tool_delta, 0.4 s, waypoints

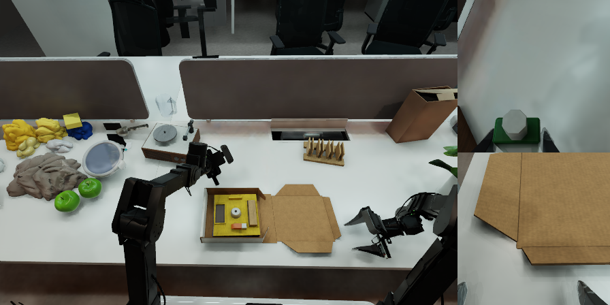R 403 791 313, -84 55 1, 1 1 100, 79. L -68 735 597, 31 64 70, 42 57 -70, 30. Camera 819, -1 75 66, 100 2 0

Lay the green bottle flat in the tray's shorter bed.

R500500500500500500501 L502509488497500514471
